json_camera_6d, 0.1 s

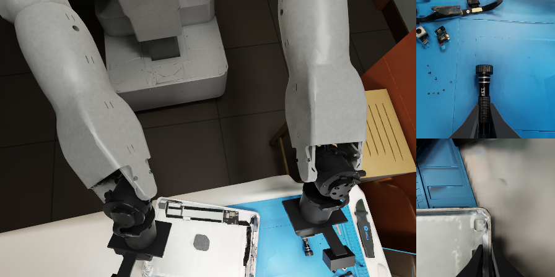R -131 247 511, -6 75 66, -99 -14 8, 9. L 212 206 529, 7 74 67, -99 16 -7, 11. Base. Camera 591, 0 -30 -95
{"right": {"position": [-0.131, 0.247, 0.511], "rotation": [-0.149, 0.648, -0.747, -0.987, -0.141, 0.075], "gripper": 0.009}, "left": {"position": [0.212, 0.206, 0.529], "rotation": [0.156, 0.657, -0.738, -0.985, 0.157, -0.069], "gripper": 0.011}, "base": [0.000, 0.000, 0.000]}

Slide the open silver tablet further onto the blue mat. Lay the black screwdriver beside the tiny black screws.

{"right": {"position": [-0.125, 0.245, 0.507], "rotation": [-0.194, 0.631, -0.752, -0.979, -0.173, 0.108], "gripper": 0.000}, "left": {"position": [0.215, 0.207, 0.533], "rotation": [0.123, 0.655, -0.745, -0.990, 0.133, -0.046], "gripper": 0.000}, "base": [0.000, 0.000, -0.001]}
